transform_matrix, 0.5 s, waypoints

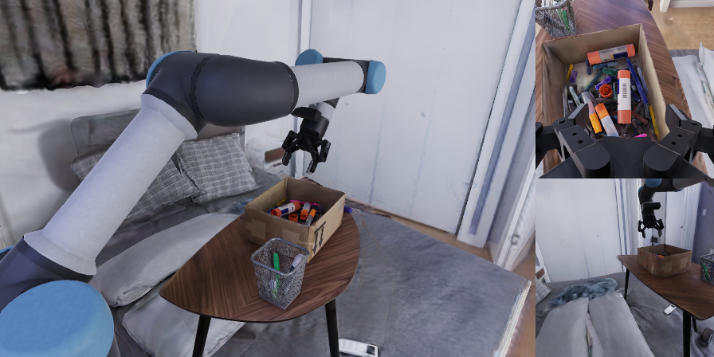R 688 71 176, -52 9 -85, 17 99 0, 85. Camera -88 -359 544, 75 51 -42, 57 -82 1
matrix: -0.834 0.172 -0.524 0.688 0.147 0.985 0.091 0.071 0.532 -0.001 -0.847 0.176; gripper: 0.085

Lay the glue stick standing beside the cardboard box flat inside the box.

done
